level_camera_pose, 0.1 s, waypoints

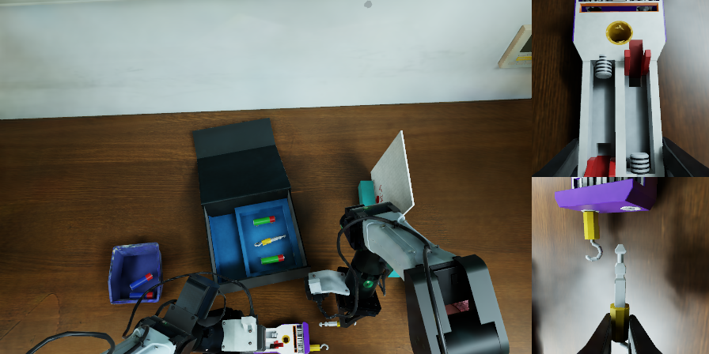R 143 894 158, -21 83 -51, -3 52 86, 10. L -49 921 123, 63 77 1, 3 -1 -100, 44. Camera 941, -1 88 47, 100 1 0
R536723289479583449497552586010 L488730281563577501503499400044

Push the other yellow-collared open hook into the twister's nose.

R536726288476583450498551586000 L488730281564577501502499400030
